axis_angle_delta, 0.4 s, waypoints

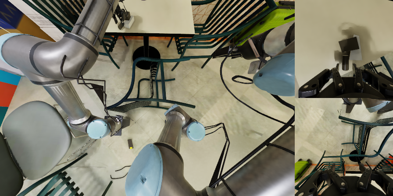R 375 -362 904, 47 1 -88, -1 100 0, 88. L 756 221 784, 6 -3 -100, -43 -91 0, 52. Camera 76 -3 1250, 23 1 -97, 2 -100 -1

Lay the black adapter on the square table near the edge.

right position: 0.0 0.0 0.0
left position: 0.0 0.0 3.2; gripper: 5.2
